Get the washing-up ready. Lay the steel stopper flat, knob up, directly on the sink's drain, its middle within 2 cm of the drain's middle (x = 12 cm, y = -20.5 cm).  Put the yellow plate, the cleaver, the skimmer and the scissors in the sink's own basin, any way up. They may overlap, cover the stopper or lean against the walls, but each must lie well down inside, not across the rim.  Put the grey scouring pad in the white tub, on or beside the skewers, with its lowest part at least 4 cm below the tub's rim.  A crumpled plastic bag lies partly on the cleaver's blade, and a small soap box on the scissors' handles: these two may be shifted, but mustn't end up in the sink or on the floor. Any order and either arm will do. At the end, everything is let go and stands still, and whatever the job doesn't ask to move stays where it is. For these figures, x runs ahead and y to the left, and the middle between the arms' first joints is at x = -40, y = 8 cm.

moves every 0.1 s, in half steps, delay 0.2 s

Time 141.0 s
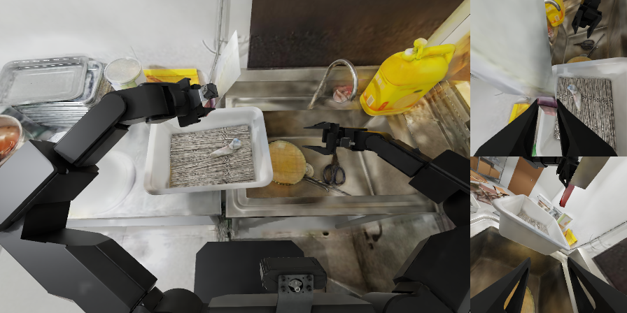C565 R558647339401507508502439579059e643606277 L488608341561560551521550416029e400588267

R474476492491496511500 L571494492499512486490
R479486493496496507500 L554500490499512490490
R478484490495496509500 L550506489497510489490
R479480493491496511500 L552506493495510485490
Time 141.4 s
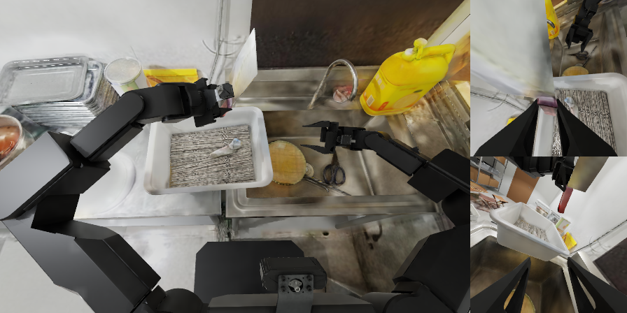C565 R556643338400501507505443582059e643606278 L500606339569556546518548414029e404587272

R475478491491494511500 L570504490496514484490
R481488494493496508500 L551504492497510489490
R479486493493496508500 L542504492496508491490
R480480491491496511500 L552502490495510485490
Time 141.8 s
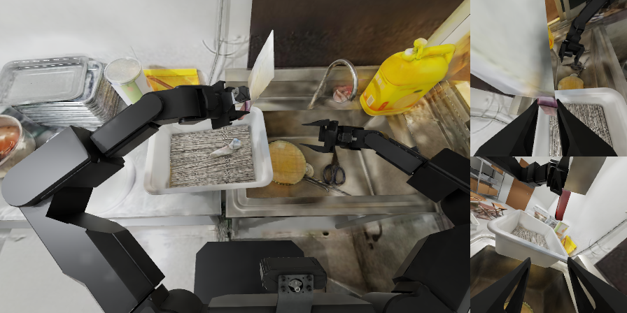C565 R554640338400495506508447585059e642606278 L511606337577551540515546412029e409589278

R476476489491494511500 L572504483494514483490
R480488491494494506500 L548508488494510490490
R481488494494494506500 L541506489494508490490
R481482494492496509500 L544500488493508484490
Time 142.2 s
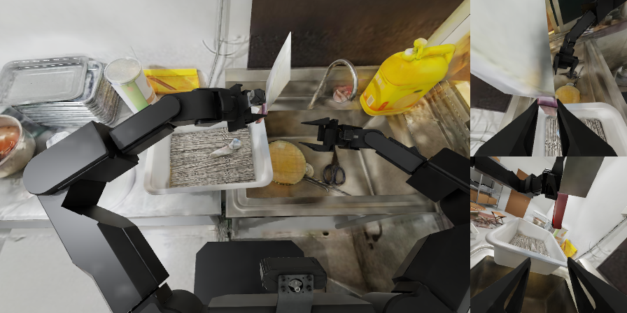C565 R553636337401489505510452587059e642606278 L523606334583545532512543410029e414591284

R482478495494496510500 L553506484493512484490
R482484492495496509500 L548508484494512487490
R484490496497496505500 L523506497495504493490
R483490493495494504500 L498512508
